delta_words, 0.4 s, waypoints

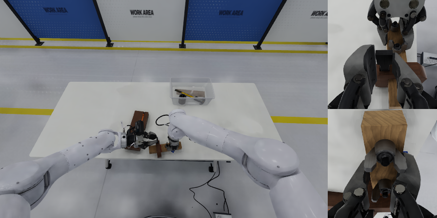R 38 761 263, -8 100 -3, 14 -2 -99, 37. L -48 697 276, 96 24 13, 15 -4 -99, 19. Camera 808, -1 83 56, 100 1 0

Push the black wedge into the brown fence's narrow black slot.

R right 0 tipaway 0 close 37 L left 2 down 18 near 3 tipleft 1 close 19
